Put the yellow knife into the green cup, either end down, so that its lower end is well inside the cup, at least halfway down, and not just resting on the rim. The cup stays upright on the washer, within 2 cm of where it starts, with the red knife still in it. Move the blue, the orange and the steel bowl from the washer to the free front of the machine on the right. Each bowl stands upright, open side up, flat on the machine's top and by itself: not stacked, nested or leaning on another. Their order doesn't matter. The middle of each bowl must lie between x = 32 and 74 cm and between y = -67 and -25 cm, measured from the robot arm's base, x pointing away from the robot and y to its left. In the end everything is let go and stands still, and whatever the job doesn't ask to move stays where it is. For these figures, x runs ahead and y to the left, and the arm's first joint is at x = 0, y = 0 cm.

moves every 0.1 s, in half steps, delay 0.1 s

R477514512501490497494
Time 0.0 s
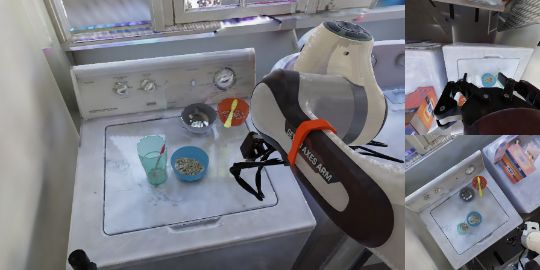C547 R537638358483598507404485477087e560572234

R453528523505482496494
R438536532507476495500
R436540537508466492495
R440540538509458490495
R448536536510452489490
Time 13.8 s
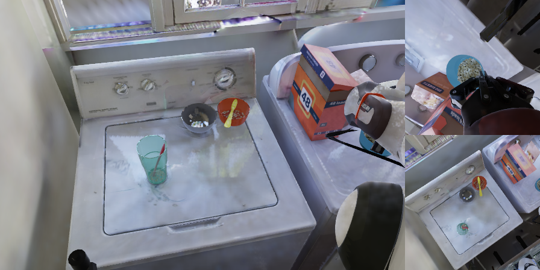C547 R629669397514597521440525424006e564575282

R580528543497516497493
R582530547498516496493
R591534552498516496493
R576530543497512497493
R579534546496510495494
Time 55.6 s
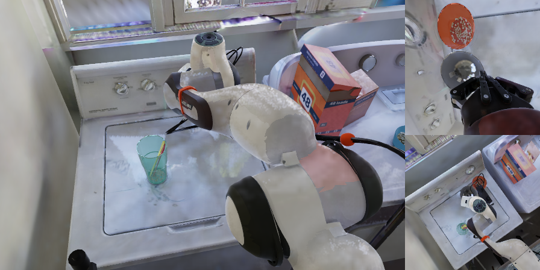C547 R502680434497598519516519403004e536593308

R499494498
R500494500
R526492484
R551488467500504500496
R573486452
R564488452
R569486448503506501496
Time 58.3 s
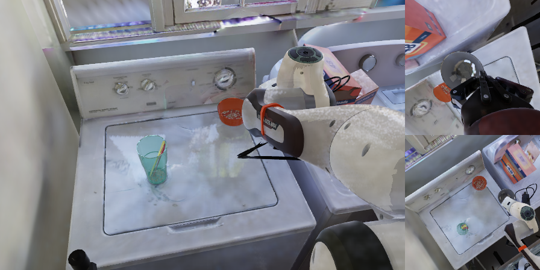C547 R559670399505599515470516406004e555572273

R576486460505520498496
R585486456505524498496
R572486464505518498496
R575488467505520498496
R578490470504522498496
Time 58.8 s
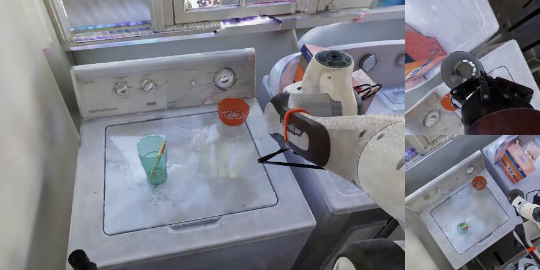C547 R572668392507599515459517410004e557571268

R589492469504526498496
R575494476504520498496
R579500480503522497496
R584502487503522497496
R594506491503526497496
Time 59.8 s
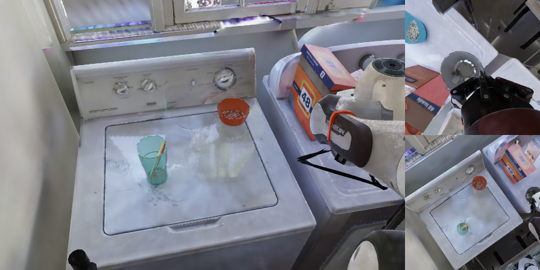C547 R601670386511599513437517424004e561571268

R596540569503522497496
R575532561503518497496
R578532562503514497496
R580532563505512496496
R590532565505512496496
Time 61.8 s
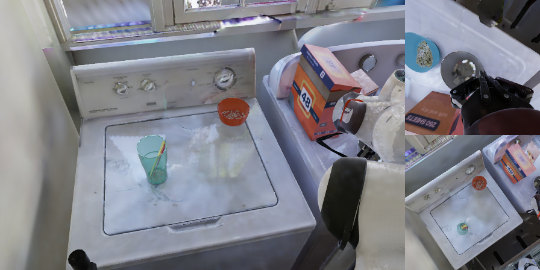C547 R630690402513599509424516437004e565583298

R514502518505498496496
R513502518505498496496
R513502518505498496496
R513502518505498496496
R513502518505498496496
R513502518505498496496
R511502515
R509502511
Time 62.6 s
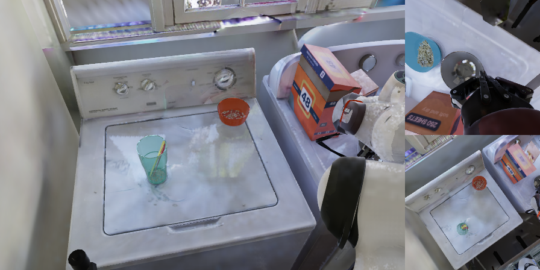C547 R631690403514598511424518437004e566584299

R505500507
R503498503
R502498499
R502496499
R501498497
R501498497
R501498497
R501498497
R501498497
R503498497
R503498497
hold
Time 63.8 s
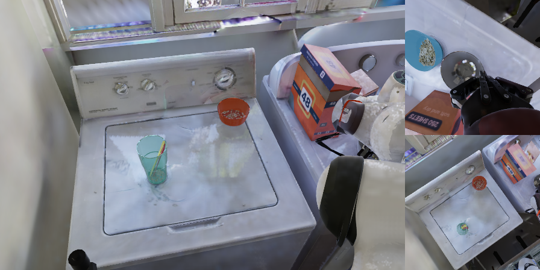C547 R632690404515598511425519437004e566584300

hold
hold
hold
R497498499500500500528
R497498499500500500528
R497498499500500500526
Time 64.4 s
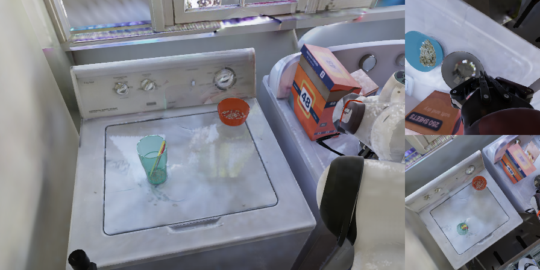C547 R632690404515598511425519437011e566584300

R497498499500500500516
R497500499500500500506
hold
hold
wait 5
R492454492501500502514
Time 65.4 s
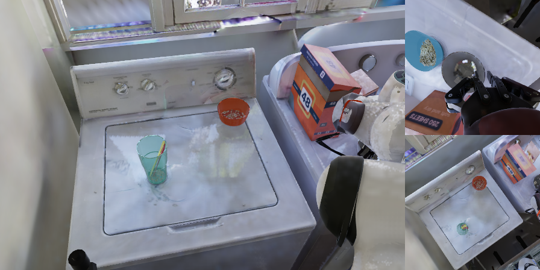C547 R632690404515598512425519437032e565584299

R485408487501498502514
R477394484501498502512
R473398479498496501500
R458418479497494499500
R444438483495494498500
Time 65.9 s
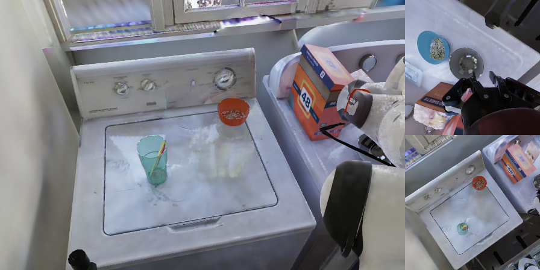C547 R629677405514598515426521436046e564581294

R426454487495492498500
R412462489495490498500
R406466489497488497500
R425472485497492497500
R424474488497490497500
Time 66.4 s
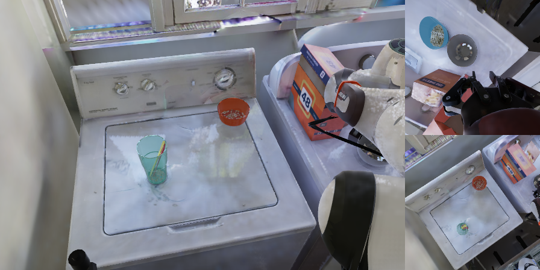C547 R614668407513598517432522430046e561577288

R423476488497486497500
R414474494498484496500
R429478492498486496500
R426480496498486496500
R425482498498484496500
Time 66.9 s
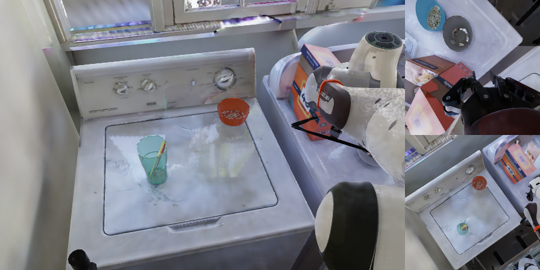C547 R601664410512597520439523424046e559575284

R417482504498480495500
R433484501498484495500
R433486506498484495500
R432486508498482495500
R424484516498480495500
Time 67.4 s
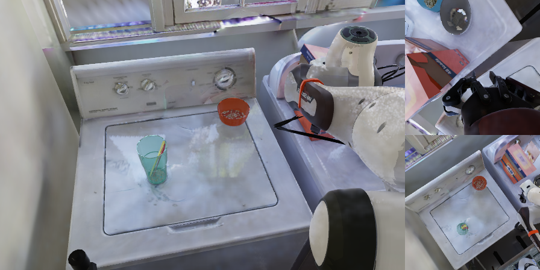C547 R587662413510597522448524418046e557575283

R438484514499484494500
R438486519499484494500
R437490526499482494500
R430492533499480494500
R443496530498484495500
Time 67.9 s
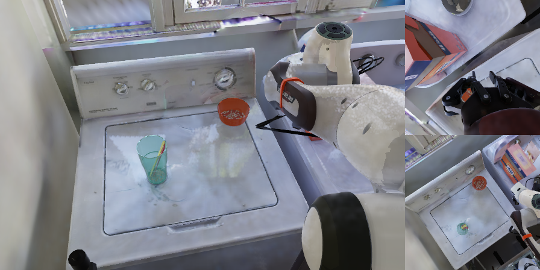C547 R572660417508597525457526413046e555575284

R440504538497482493500
R438510543497480493500
R430512549497478493500
R442512543498482495500
R441518546498482495500
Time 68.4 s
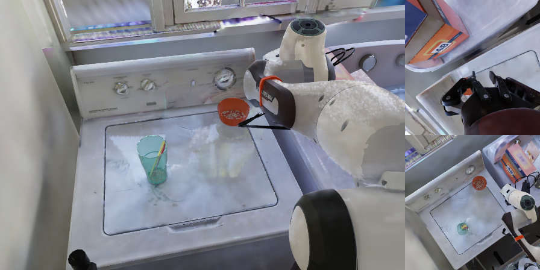C547 R558660423506596526469527409046e552577287

R440522548498482495500
R433528556498478496500
R445524548497482497500
R445532553497484499500
R442536556497486499500
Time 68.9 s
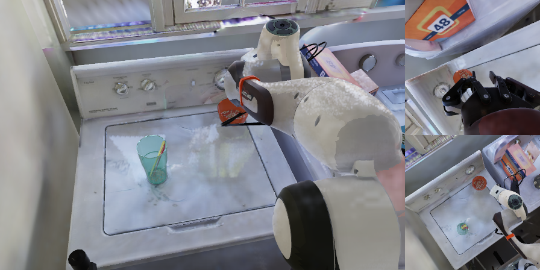C547 R547664429505596527480527406046e549580294

R435542560497486499500
R445538553498488501500
R448538551498490501500
R456534548500492500500
R459532546
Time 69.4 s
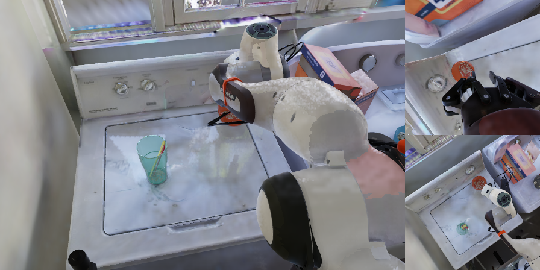C547 R536671437504596526488526404046e545586302

R460528544
R467524539500496500500
R477518532
R485518526
R492518521
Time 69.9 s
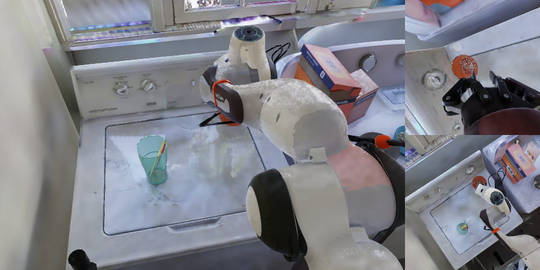C547 R530674441503596527491527404046e543590307

R493520518
R493522518
R491524519
R491524519
R492518517
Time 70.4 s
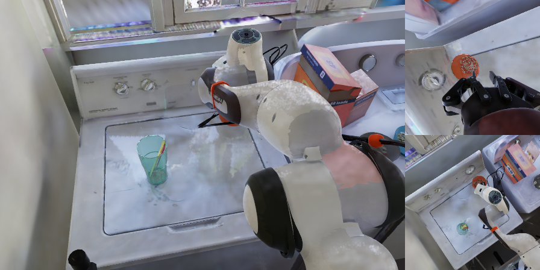C547 R529678443504596526492526404046e543592309

R494512516
R495508513
R494506511
R496506511
R496506511
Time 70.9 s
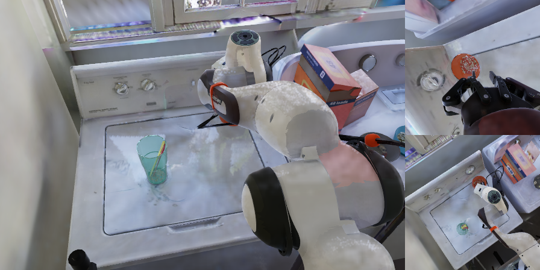C547 R529678444504596526492527404046e542593310

R496506511
R496506511
R495506509
R495506509
R497506508
R499504507
R501504506
R501504506
R502502504
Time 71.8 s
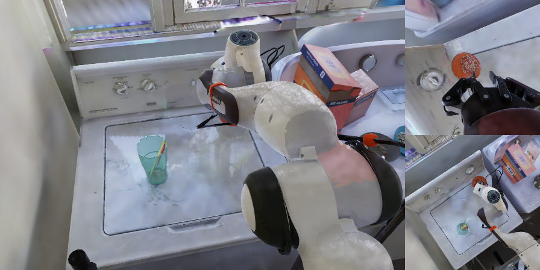C547 R528679445503596526492527404046e542593310

hold
hold
hold
R502526505
R505550511
R505568517
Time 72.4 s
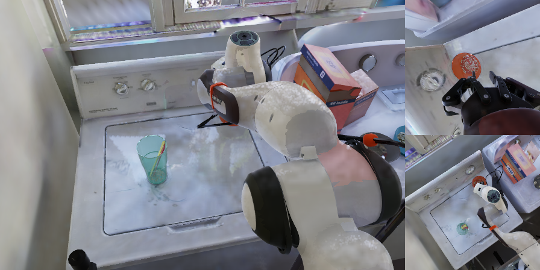C547 R529680445503596526492526404046e542594311

R503578523
R500564520
R499546518
R499522512501500502460
R500506509501500502460
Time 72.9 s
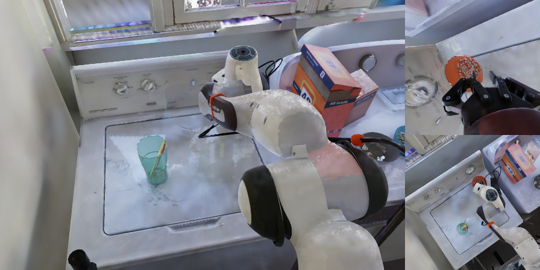C547 R529693448503597526491526404043e542599316

R500496504501500502460
R499494503501498502468
R498496501500498500478
R497498499500498500488
R499500498500498500495
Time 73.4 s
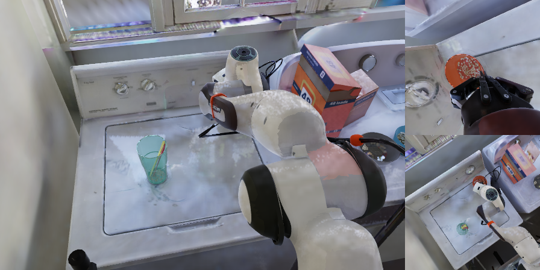C547 R529693449503596526491526404004e542600316

R499500498500498500495
R500500500500498500495
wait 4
R500480496
R500458491
R502436486
R505418476
R505432472
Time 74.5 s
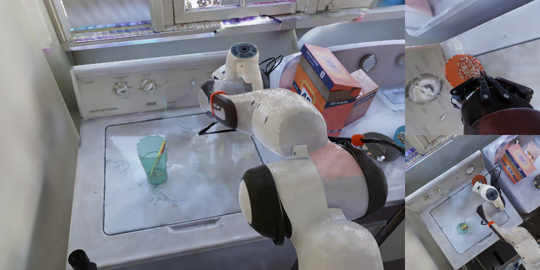C547 R529687450502596528491528405004e542599316

R505452472
R506476473495498498496
R505492476495498498496
R505498476495498498496
R505498476495498498496
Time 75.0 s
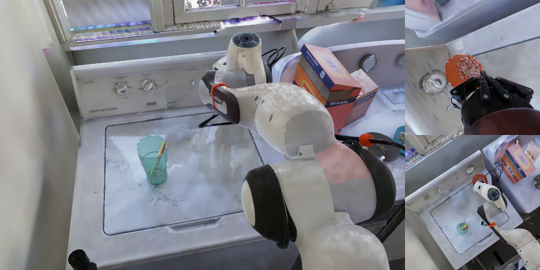C547 R529682449502596529490529405004e543596314

R505498476495498498496
R505498476495498498496
R505498476495498498496
R504496479
R503494481
R502494486
R502496490
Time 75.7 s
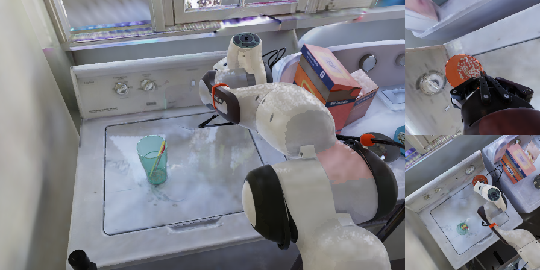C547 R529682447502596527491527404004e543596313

R503496492
R502496495
R502496495
R502496495
R502496495
R502496495
R502496495
R502496495
R501498497
hold
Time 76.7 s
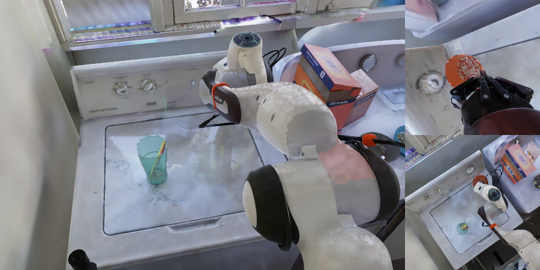C547 R529681446502596526491526404004e543595312

hold
hold
R521498478499504498496
R541494455499508498496
R561488436499510498496
R558486444502510499496
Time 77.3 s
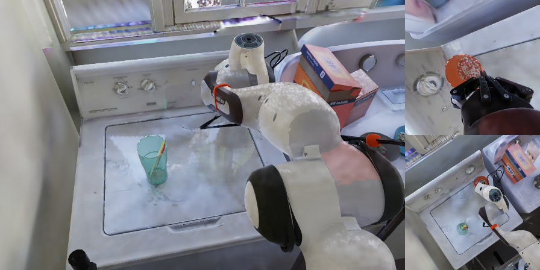C547 R532682443502597525490525404004e544593310

R561482440504518498496
R563484439506524499496
R567486433505530498496
R553488448506526499496
R555484447506530499496
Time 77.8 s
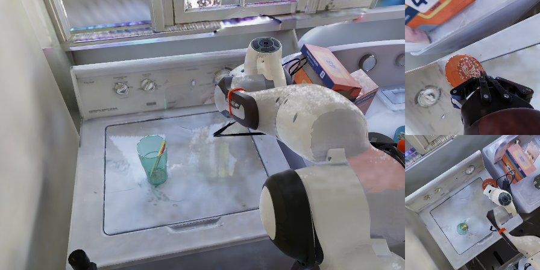C547 R543679432505597523481523405004e547585301

R559482445508536499496
R561482445508540499496
R565478440508542499496
R567476440508542499496
R567474440508542499496
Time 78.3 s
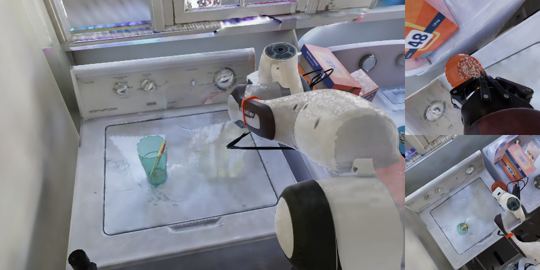C547 R554677420510597521463523410004e550579292

R570476441508542499496
R570478441506540499496
R572480440506540499496
R555482456506532499496
R559486456506534499496
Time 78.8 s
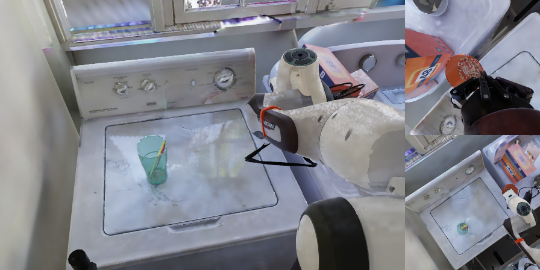C547 R567674408516597519444524421004e553574282

R565490454506536499496
R573494452504540498496
R582500453504542498496
R587506455504544498496
R584510458504542498496
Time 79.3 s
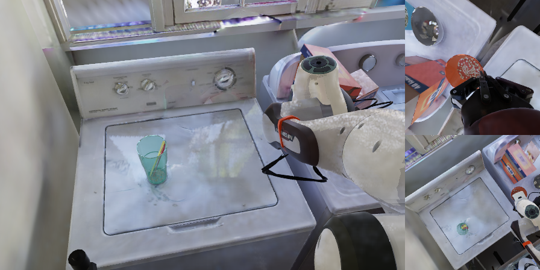C547 R578674399519597516429525435004e556572276

R584520463504538498496
R585526469505536498496
R584532473505532498496
R569524487508526499496
R559526496508520499496
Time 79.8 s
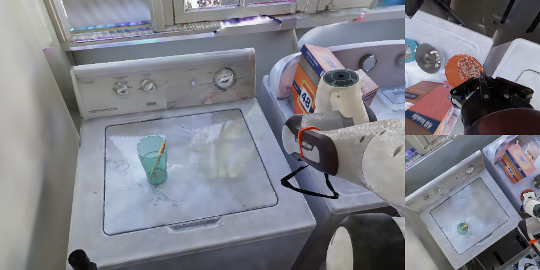C547 R593680389522597510417524450004e558572274

R552528503510516498496
R539522509507512497496
R531528515507510497496
R523530523507508497496
R520530526507508495496
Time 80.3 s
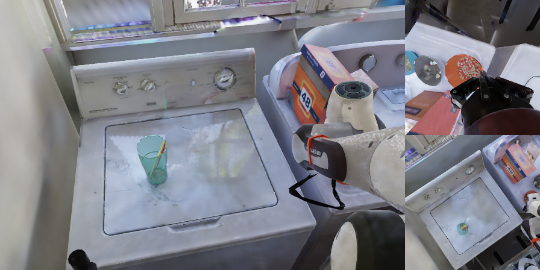C547 R598685385522597509414524455004e559572274

R520528526507508495496
R520524526507508495496
R520522526507506497496
R522520525507506497496
R522520525507506497496
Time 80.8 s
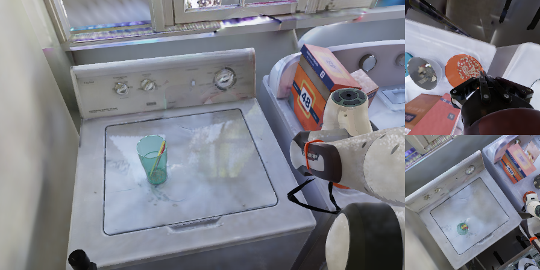C547 R598690385522597508413524456004e559573277

R520516526507506497496
R520510526507506497496
R518504525507506497496
R518500525507506497496
R519500524507506497496
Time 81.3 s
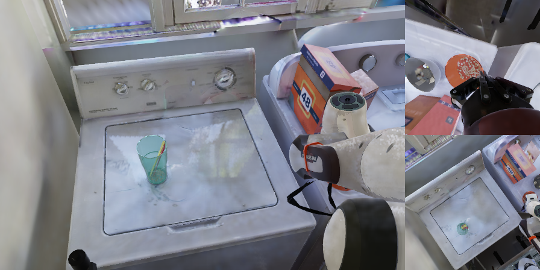C547 R598692385522597508413524456004e559573278

R519500524507506497496
R519500524507506497496
R518500525507506497496
R518500525507506497496
R516500521505506496496
R515500520505504496496
R515500520505504496496
R513500520505504496496
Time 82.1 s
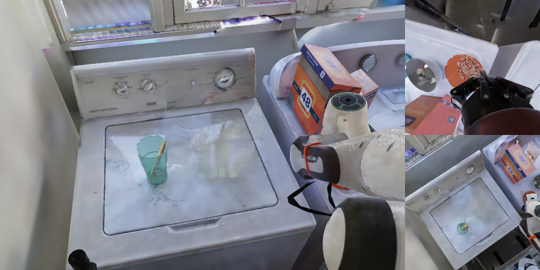C547 R599692386523597510413525458004e559573278

R513500518503504497496
R513500518
R513500518
R513500518
R513500518
R512500517
R511498515
